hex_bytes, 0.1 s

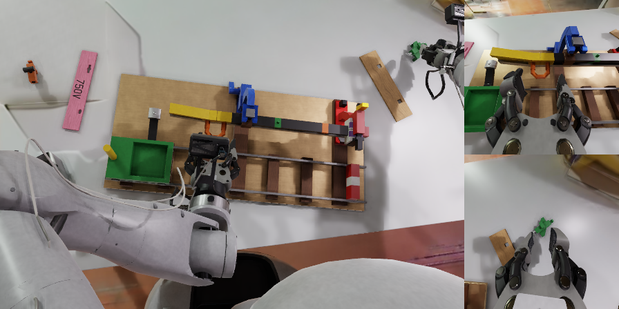R 615 801 490, 0 71 70, 100 1 -1, 32. L 69 767 213, 9 40 91, 100 -3 -8, 63. Camera 868, 13 96 24, 99 -14 0

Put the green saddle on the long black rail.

800800800800800800BBE7FF7FE7F7800800800796
